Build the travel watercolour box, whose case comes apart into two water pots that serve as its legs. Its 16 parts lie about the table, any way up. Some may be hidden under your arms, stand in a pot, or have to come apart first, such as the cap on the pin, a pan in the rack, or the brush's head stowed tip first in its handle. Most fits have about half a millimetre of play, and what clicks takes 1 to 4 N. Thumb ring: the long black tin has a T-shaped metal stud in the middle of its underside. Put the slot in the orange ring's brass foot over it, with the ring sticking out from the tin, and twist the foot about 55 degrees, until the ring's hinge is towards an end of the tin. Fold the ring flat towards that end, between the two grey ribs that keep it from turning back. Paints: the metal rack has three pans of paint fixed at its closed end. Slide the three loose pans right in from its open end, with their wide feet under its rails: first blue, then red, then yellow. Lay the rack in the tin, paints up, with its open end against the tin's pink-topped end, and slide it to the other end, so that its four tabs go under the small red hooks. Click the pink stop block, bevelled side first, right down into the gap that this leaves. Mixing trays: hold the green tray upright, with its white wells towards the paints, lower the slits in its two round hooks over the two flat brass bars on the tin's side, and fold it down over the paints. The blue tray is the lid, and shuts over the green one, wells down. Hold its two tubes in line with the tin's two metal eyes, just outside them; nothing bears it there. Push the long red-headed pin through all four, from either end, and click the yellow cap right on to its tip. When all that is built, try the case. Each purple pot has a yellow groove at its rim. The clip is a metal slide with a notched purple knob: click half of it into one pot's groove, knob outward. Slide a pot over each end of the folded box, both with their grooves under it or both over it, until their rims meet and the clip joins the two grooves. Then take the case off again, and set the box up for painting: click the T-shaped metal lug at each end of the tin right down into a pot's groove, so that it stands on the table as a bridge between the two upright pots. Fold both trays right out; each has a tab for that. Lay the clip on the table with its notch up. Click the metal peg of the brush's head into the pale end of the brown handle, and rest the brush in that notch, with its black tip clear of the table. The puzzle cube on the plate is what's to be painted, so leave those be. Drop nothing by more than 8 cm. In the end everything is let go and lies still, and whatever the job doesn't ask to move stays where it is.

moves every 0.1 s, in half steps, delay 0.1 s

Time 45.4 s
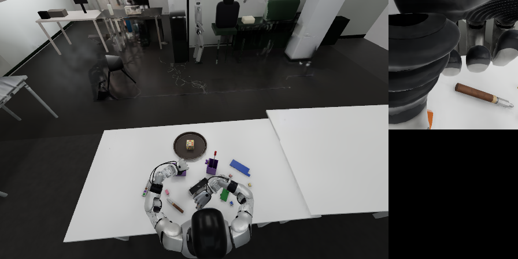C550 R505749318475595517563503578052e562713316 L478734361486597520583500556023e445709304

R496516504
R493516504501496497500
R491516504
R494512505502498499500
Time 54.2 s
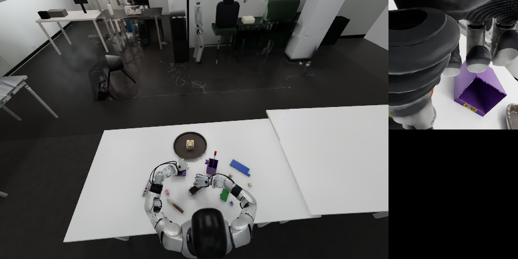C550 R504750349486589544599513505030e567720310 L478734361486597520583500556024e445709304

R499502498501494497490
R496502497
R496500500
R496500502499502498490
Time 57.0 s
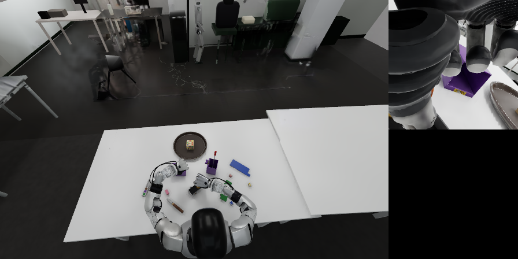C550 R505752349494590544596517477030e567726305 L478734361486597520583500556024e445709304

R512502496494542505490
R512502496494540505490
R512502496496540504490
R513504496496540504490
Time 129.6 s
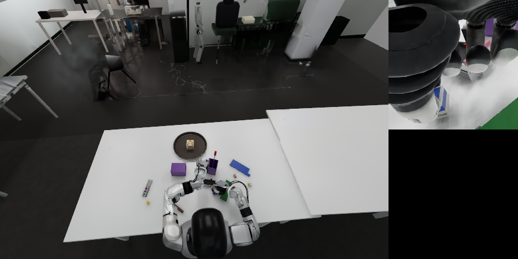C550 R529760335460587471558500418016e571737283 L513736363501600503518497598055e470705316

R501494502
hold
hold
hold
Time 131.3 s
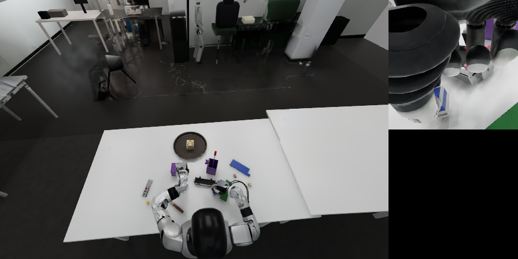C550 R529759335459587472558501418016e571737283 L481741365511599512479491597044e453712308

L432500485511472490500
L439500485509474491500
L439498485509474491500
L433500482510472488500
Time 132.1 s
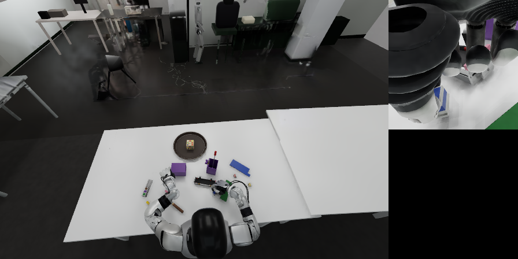C550 R529759335459587472558501418016e571737283 L458744358516596523446489584044e444720296

L440498478510474493500
L436504474509470491500
L438504475507472492500
L437504473509472491500
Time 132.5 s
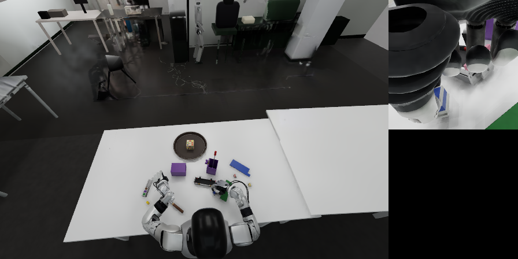C550 R529759335459587472558501418016e571737283 L447745354517594530432489572044e442723289

L435508468508472489500e501528457
L443508470507476492500
L441502471508474494500
L435508463508470494500
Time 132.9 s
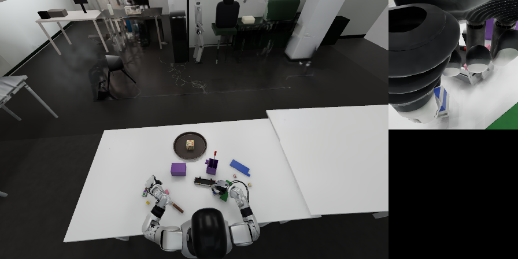C550 R529759335459587472558501418016e571737283 L437747349517591537420491560044e442727283

L442512464505474493500
L443514461507474492500
L443518457506474490500e516524465
L447522457505474491500
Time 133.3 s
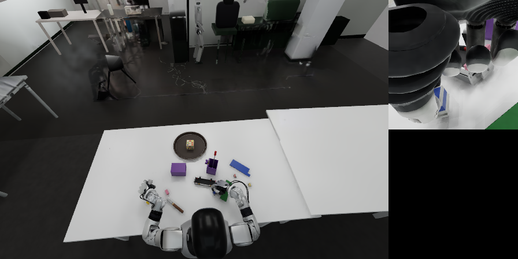C550 R529759335459587472558501418016e571737283 L426749342515589543411494544044e443730277

L452516461504478496500
L460514464504482498500
L470516466501486497500
L480516472501490497500
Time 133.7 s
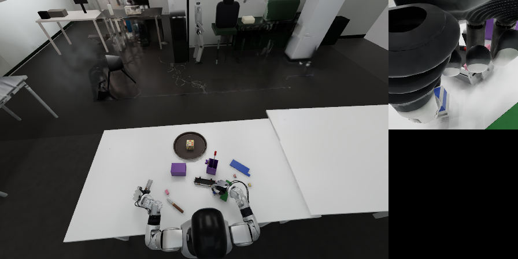C550 R529759335459587472558501418016e571737283 L418752336512587548405496531044e446733273

L484514477501492497500
L489512483
L494514487499496498500
L496518488
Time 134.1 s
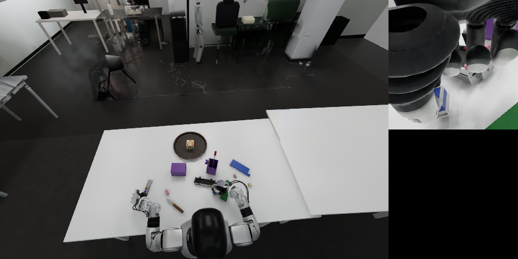C550 R529759335459587472558501418016e571737283 L415753333511586550403497526044e447734270

L498522487499498498500
L496522488499498498500
L498520492
L499514494
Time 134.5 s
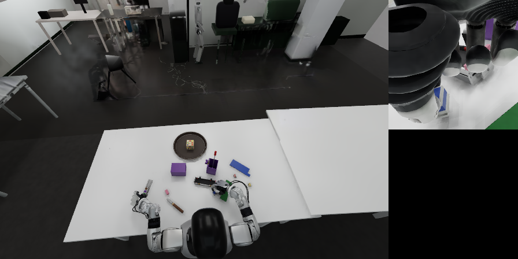C550 R529759335459587472558501418016e571737283 L414756332511585551403498523044e448736270

L502508495
L504506494
L504508494
L504508494
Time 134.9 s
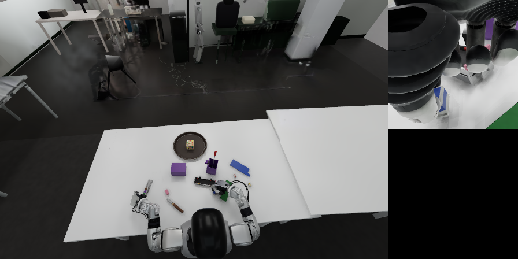C550 R529759335459587472558501418016e571737283 L414757332511585551403499523044e449736270

L504504498
L504500500
hold
hold
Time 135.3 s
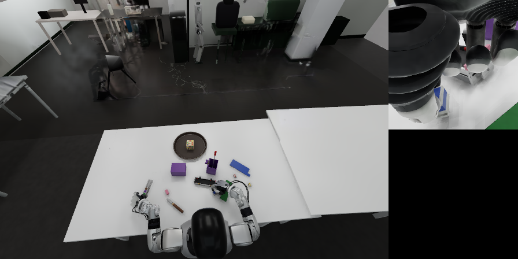C550 R529759335459587472558501418016e571737283 L414757331511586550403499524044e449736269

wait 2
L499508503
L499516507
L501522511
L502524513
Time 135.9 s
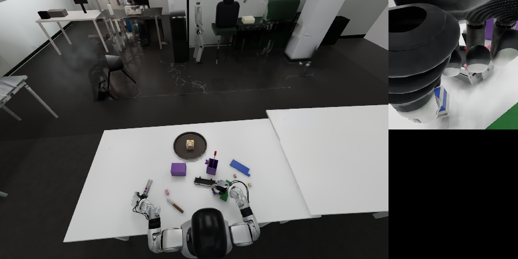C550 R529759335459587472558501418016e571737283 L414759332511586550403499524044e449736269

L502520513
L501518511
L500510509
L500506504
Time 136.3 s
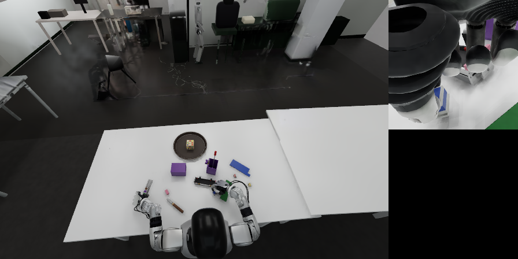C550 R529759335459587472558501418016e571737283 L415762333511586550403498524044e451737271

L499502503500498500460
L501500502500498500460
L501502502499500498485
L501502502500500500485
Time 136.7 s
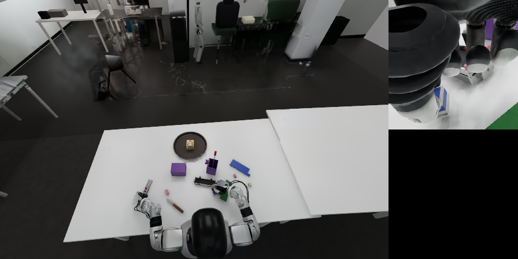C550 R529759335459587472558501418016e571737283 L415762334511586550403499523018e451737271

L501502502500500500485
L501494502
L502486499
L502480499
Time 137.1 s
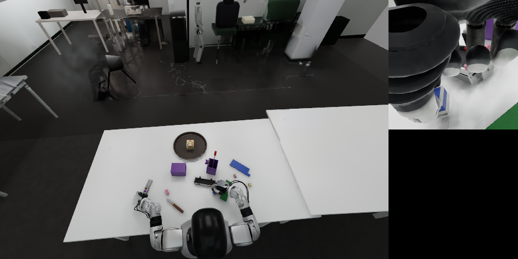C550 R529759335459587472558501418016e571737283 L415762334511586550403499523018e451737272

L498472501
L498480501
L499486503
L499492503
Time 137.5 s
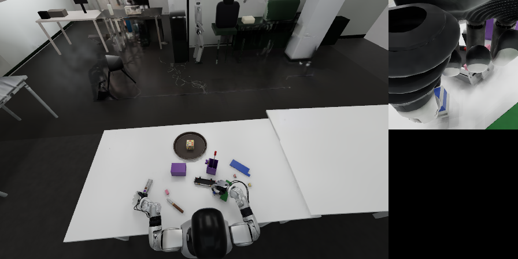C550 R529759335459587472558501418016e571737283 L415760334512586549403500523018e450736272

L496492502
L496492502
L496492502
L496494502
L498496501
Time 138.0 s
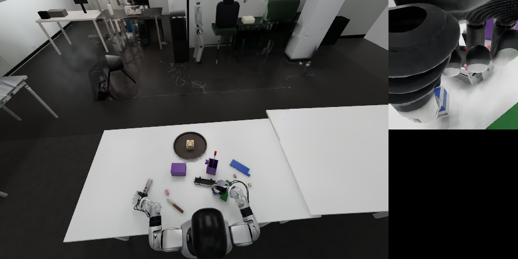C550 R529759335459587472558501418016e571737283 L415759334511586549403499523018e450736272

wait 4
L506484499500502500490
L514468497500504500490
L541464493500516500490
L565470488502524499490
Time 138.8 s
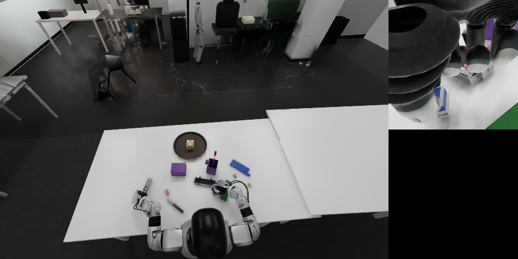C550 R529759335459587472558501418016e571737283 L416755334511586550403498526018e448735271

L560478490502522499490
L565482492504524498490
L571488490504528498490
L572490487504530498490
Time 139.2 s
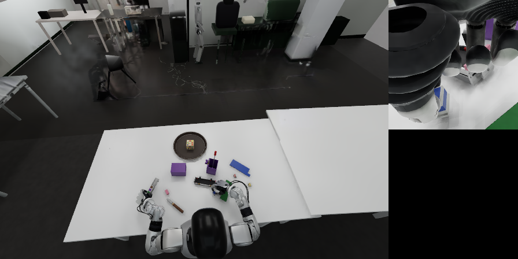C550 R529759335459587472558501418016e571737283 L427751332519585549408497539018e447734266

L574492488504530498490
L580494490504534500490e523512471
L572498489503530501490e527514473
L572500489503530501490
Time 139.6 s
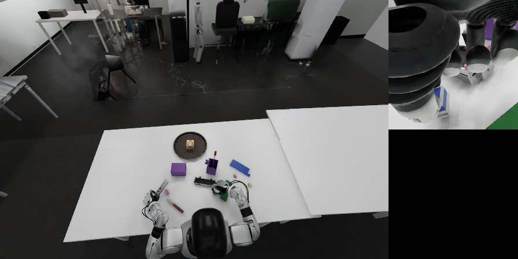C550 R529759335459587472558501418016e571737283 L440749330528584547417497556018e449735261

L577502489503532501490
L572506489504530498490
L575508490504530498490
L581512487504532498490
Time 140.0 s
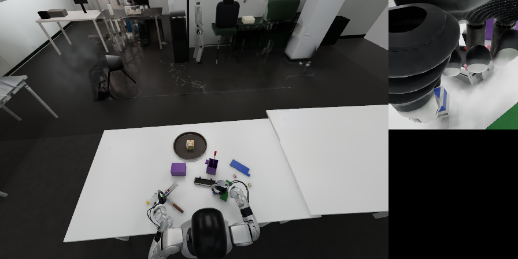C550 R529759335459587472558501418016e571737283 L452749328535583543428494569018e452736256

L576512487503530496490
L576516487504532498490
L581520489504532498490e531504473
L581522487502532495490e532506475
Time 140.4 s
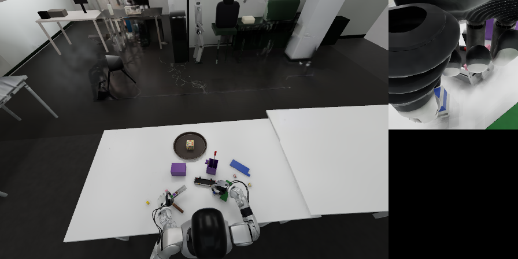C550 R529759335459587472558501418016e571737283 L464751326542582539442492581018e455736252

L574528488503530496490
L567532487502528499490
L564534486500524496490
L548526489499516494490
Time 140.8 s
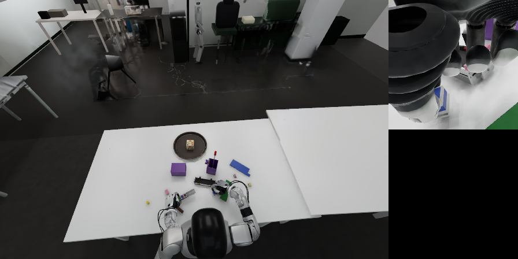C550 R529759335459587472558501418016e571737283 L475754325547582533457489589018e458736249

L538526490497512495490
L531530491497508495490
L529530490496508493490
L524526490496506493490
